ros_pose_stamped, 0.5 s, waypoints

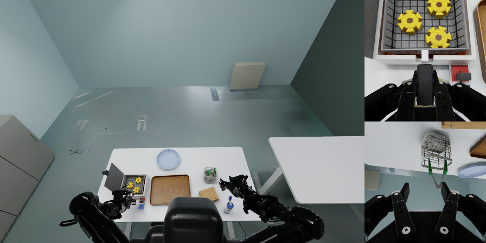R 401 -269 219, 73 20 -65, -27 96 -1, 61. L 319 381 78, 49 1 -87, 2 -100 0, 23. Camera -54 -2 1239, 69 1 -72, 0 -100 -2
right_pose: {position: {x: 0.4009, y: -0.2695, z: 0.2192}, orientation: {x: -0.126, y: 0.900, z: 0.055, w: 0.415}}
right_gripper: {position: 0.0609}
left_pose: {position: {x: 0.3188, y: 0.3812, z: 0.0784}, orientation: {x: -0.967, y: -0.009, z: -0.255, w: 0.002}}
left_gripper: {position: 0.0231}

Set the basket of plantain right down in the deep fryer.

right_pose: {position: {x: 0.4009, y: -0.2686, z: 0.2191}, orientation: {x: -0.126, y: 0.899, z: 0.055, w: 0.415}}
right_gripper: {position: 0.0618}
left_pose: {position: {x: 0.3190, y: 0.3813, z: 0.0596}, orientation: {x: -0.967, y: -0.009, z: -0.255, w: 0.003}}
left_gripper: {position: 0.0000}
